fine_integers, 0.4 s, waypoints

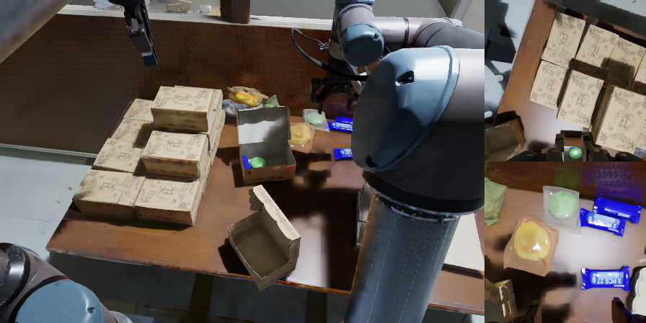R 629 -145 179, 1 -5 -100, 14 -99 5, 73. L 435 261 423, 2 -6 -100, 94 33 0, 20. Camera -117 -10 764, 66 11 -74, 15 -99 -1
62932,-14538,17901,30856,2100,46,7272,43506,26136,42329,17802,25184,-602,2007

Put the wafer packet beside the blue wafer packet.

53784,2076,10589,34805,4595,-713,7243,43501,26138,42328,17796,25190,-590,1973
